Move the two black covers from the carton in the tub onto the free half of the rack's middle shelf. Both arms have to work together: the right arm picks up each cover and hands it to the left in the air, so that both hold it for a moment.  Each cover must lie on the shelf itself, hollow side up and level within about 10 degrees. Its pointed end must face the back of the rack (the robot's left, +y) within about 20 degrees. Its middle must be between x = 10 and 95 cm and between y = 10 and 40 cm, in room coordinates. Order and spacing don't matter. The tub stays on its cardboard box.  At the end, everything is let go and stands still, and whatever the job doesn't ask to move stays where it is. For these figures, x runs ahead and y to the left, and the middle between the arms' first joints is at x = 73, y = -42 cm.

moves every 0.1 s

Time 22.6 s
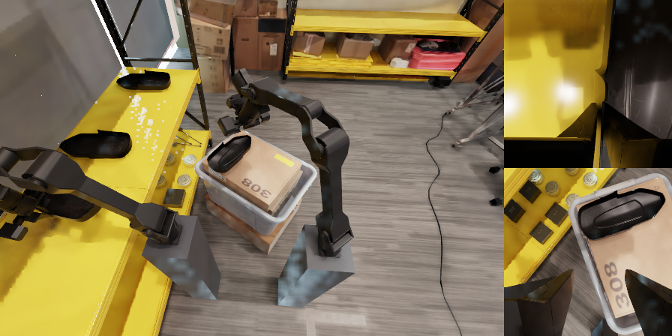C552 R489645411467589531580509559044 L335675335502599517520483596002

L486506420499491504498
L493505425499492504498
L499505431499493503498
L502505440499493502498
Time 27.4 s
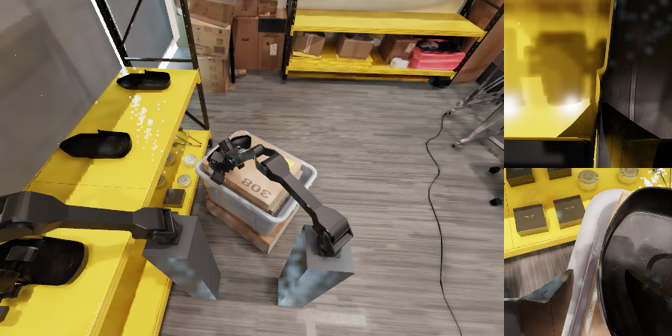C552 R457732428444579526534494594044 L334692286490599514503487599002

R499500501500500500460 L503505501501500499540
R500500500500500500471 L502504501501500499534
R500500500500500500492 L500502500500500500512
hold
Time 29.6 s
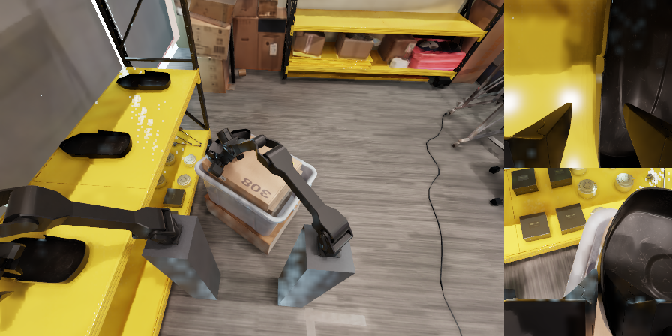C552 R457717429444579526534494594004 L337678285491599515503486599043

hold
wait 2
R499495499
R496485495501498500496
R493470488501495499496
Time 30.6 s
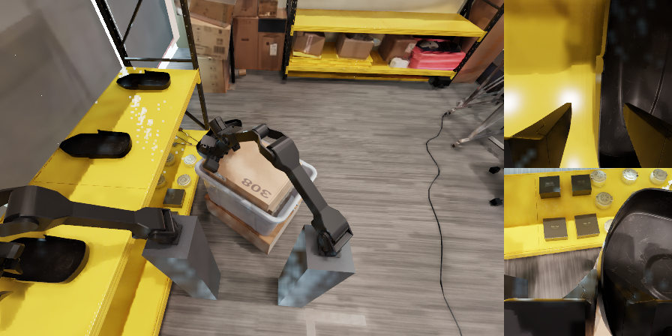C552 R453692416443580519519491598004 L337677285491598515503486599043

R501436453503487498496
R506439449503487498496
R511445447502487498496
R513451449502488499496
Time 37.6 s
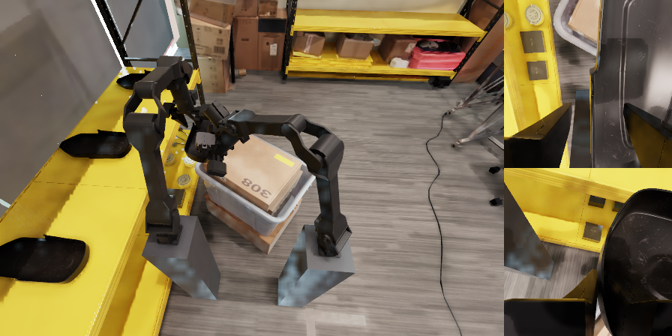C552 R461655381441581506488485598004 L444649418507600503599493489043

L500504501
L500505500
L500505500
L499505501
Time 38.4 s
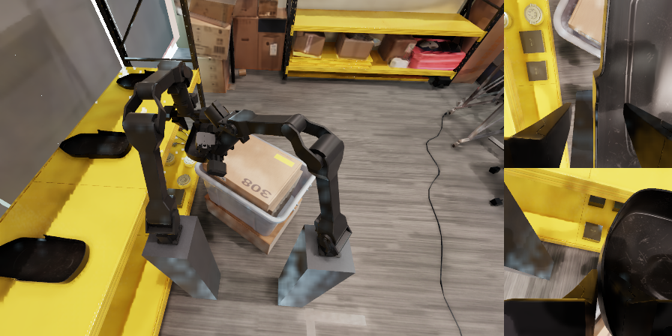C552 R461655381441581506488485598004 L444652418507600503599493489043

L499505501
L500504500
L500503500500499500460
L500501501501499500460
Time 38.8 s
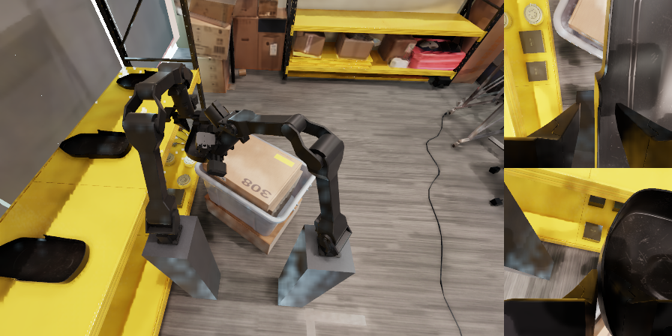C552 R461655381441581506488485598004 L444654418507600503599493489018

L500500501501500500471
L500500500500500500493
hold
hold
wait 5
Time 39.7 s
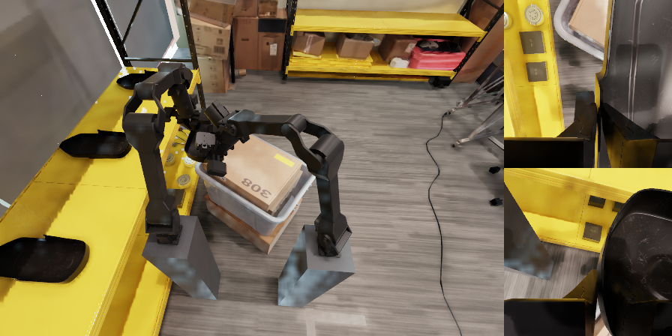C552 R461655381441581506488484598004 L444653418507600503599493489003

R500500500500500500540
R501499500500500500540
R501498500500500500532
R502498500500500500511
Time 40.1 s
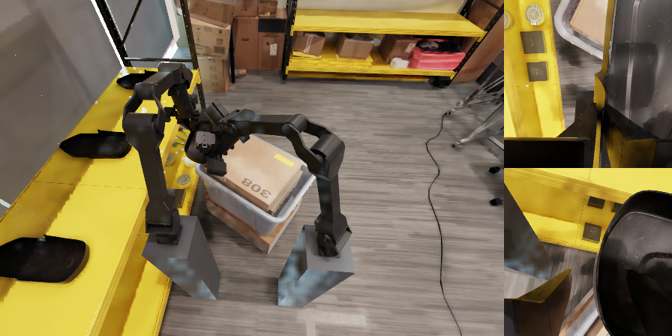C552 R461654382441581506488484598045 L443654418507600503599494489003

R503493500
R504488499
R504485499
R504485499
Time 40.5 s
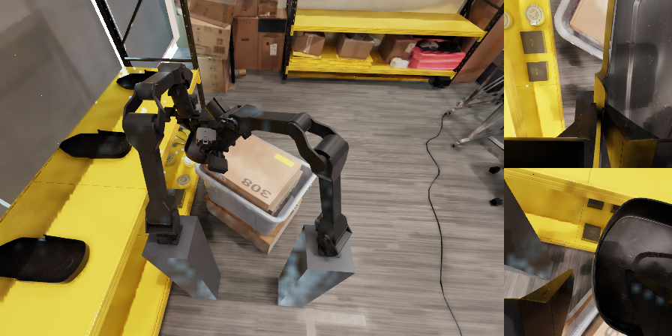C552 R463650381441581506488484598044 L443654418507600503599494489003

R504486500
R503486499
R503486499
R502492500
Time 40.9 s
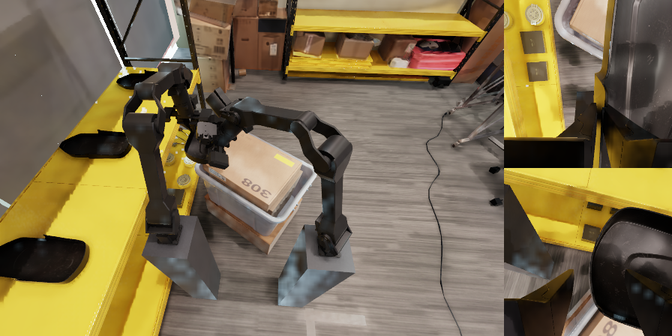C552 R464644381441580506488484598044 L443654418507600503599494489003

R501498500
hold
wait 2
L496501501
L486502502500496500498
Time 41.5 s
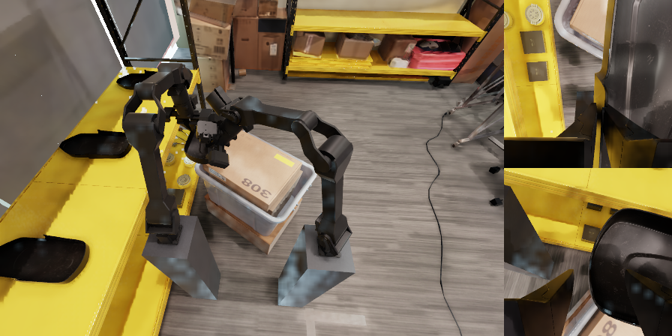C552 R464643381441580506488484598044 L443654418507600503599494489003

L472503502500490500498
L459505502501486500498
L446507500501482499498
L434510496501478499498
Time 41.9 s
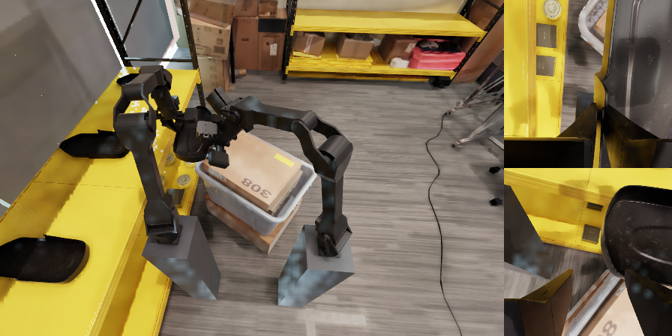C552 R464643381441581506488484598044 L428656418506600505600493506003

L425510489501475499498
L419511481501473499498
L415512472501471499498
L413513463501469500498
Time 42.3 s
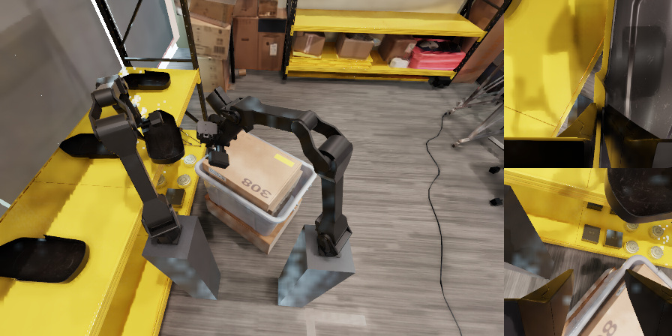C552 R464643381441581506488484598044 L392661409505599509588492547003

L414513453502468500498
L419513445502468500498
L424513436502468499498
L432513430502469499498
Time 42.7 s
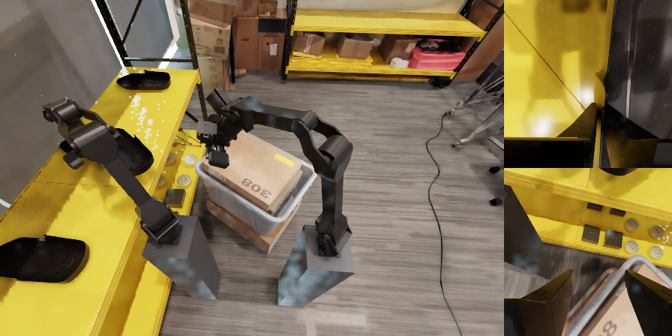C552 R464643381441581506488484598044 L361666385500599513559490580003

L442512426502470500498
L452512425501472500498
L461510428501474500498
L470509433501477500498
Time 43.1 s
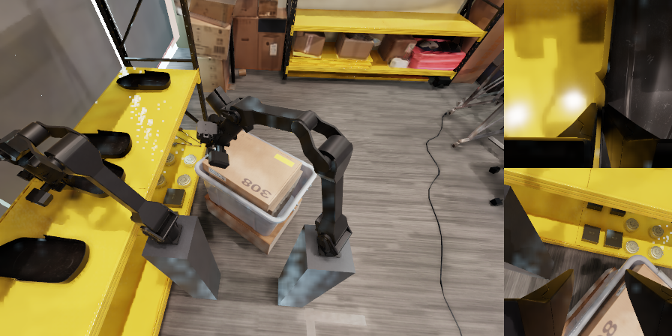C552 R464643381441581506488484598044 L343670356495599513525489596003

L478508440501480501498
L486507451501484500498
L491505464501488500498
L495502480501493500498
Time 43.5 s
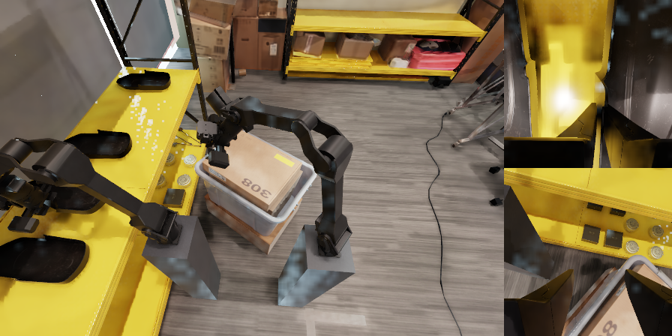C552 R464643381441581506488484598044 L338673338492599513504488599003

L498500493
hold
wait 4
L500506500
L500512499
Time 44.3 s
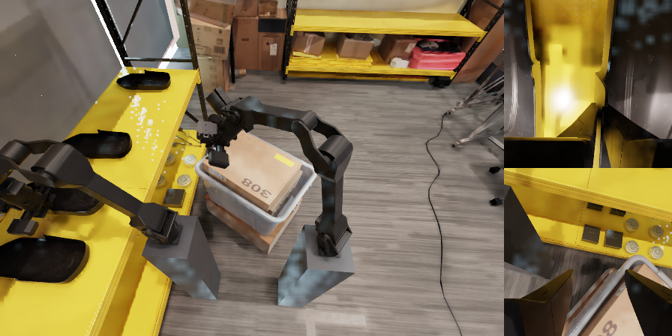C552 R464643381441581506488484598044 L337674337492599513503487599003

L500516500
L500515500
L500515500
L500512500
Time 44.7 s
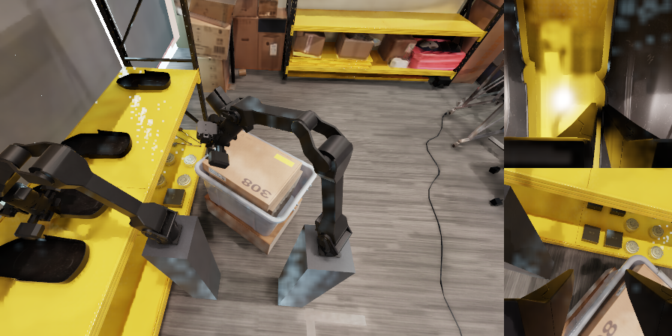C552 R464643381441581506488484598044 L338680337492599513503487599003

L500512500499500501498
L500513500
L500515500
L500515499
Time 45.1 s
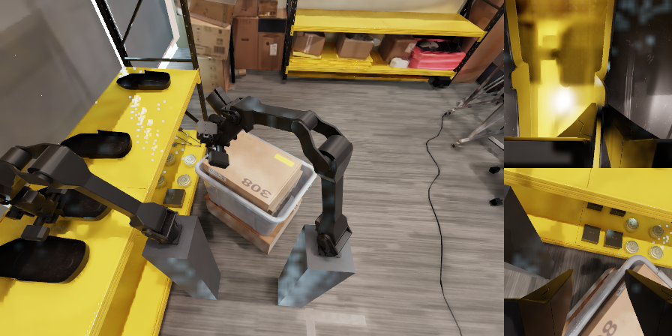C552 R464643381441581506488484598044 L338686337491599512503488599003

L500515499
L500512500
L500508500
L500505500
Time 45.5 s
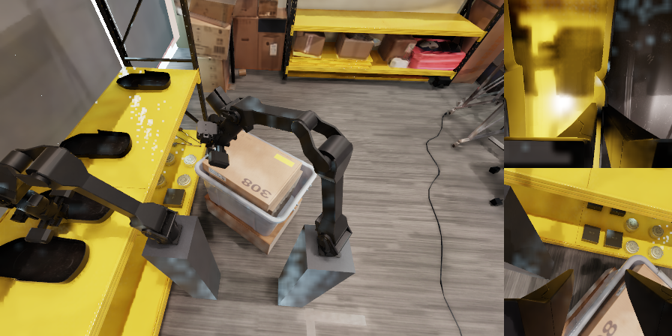C552 R464643381441581506488484598044 L338690337491599512503488599003

L501503500500500500540
L501501500500500500540
L501498500500500500534
L500497499500500500512
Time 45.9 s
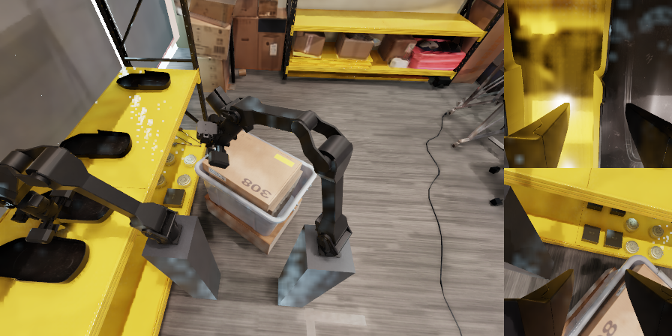C552 R464643381441581506488484598044 L338690337491599512503488599046

L501492499
L502487498
L502485497
L502485497
